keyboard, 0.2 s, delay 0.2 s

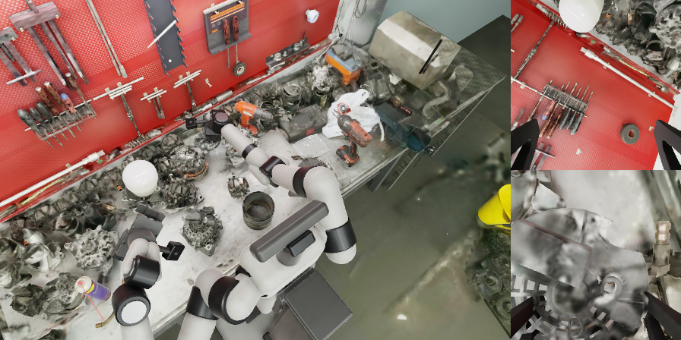R -173 1129 849, -24 96 11, -13 -15 98, 76. L -289 778 301, -47 62 63, -48 42 -77, 89. Camera 1232, 2 86 51, 100 -2 0

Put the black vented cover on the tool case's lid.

R> d2 r27 w7 i2 e1 x41
